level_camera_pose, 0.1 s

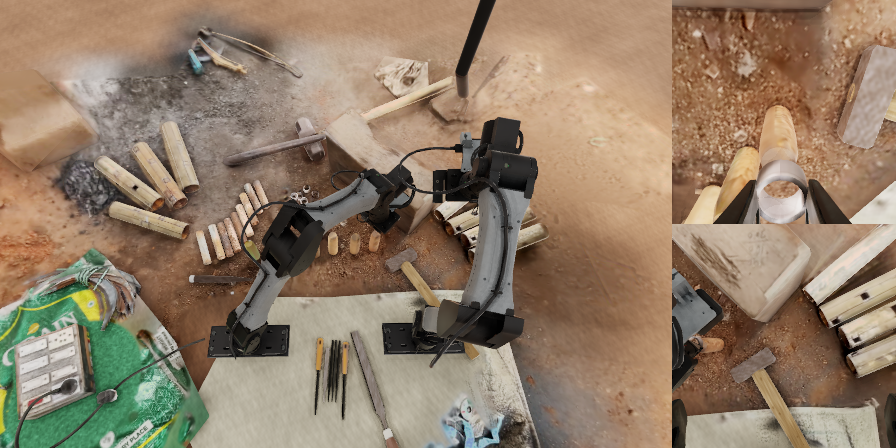R 272 662 430, 1 89 45, 100 0 -2, 98. L 123 905 469, 14 99 10, 70 -2 -71, 25. Camera 1064, 0 89 46, 100 0 0
R568665358501589545600500498098 L531726367514599510570498429025

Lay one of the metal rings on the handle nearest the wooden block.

L530733367510599508570499429018
